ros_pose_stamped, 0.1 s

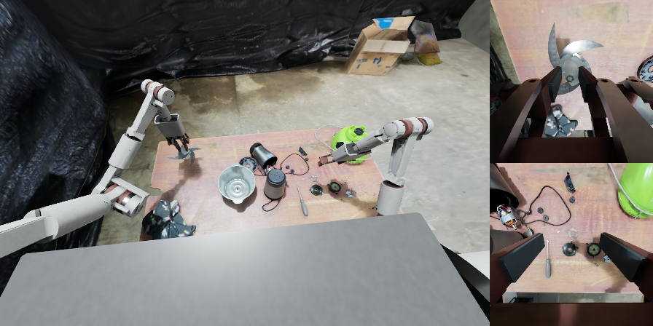R 448 -402 181, 26 1 -96, 2 -100 0, 78. L 605 241 166, -1 0 -100, 0 -100 0, 26. Base. Head -6 59. Camera 116 -7 804, 51 -5 -86, -10 -100 0
right_pose: {position: {x: 0.4483, y: -0.4024, z: 0.1807}, orientation: {x: -0.991, y: -0.012, z: -0.134, w: 0.004}}
right_gripper: {position: 0.0782}
left_pose: {position: {x: 0.6048, y: 0.2415, z: 0.1662}, orientation: {x: -1.000, y: -0.002, z: 0.004, w: 0.001}}
left_gripper: {position: 0.0262}
base: {forward: 0.0000, left: 0.0000, turn_left: 0.000}
head: {pan: -0.098, tilt: 1.026}

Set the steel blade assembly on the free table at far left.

right_pose: {position: {x: 0.4482, y: -0.4025, z: 0.1806}, orientation: {x: -0.991, y: -0.012, z: -0.133, w: 0.003}}
left_pose: {position: {x: 0.6106, y: 0.2354, z: 0.1204}, orientation: {x: -1.000, y: 0.000, z: -0.003, w: -0.005}}
left_gripper: {position: 0.0000}
base: {forward: 0.0000, left: 0.0000, turn_left: -0.001}
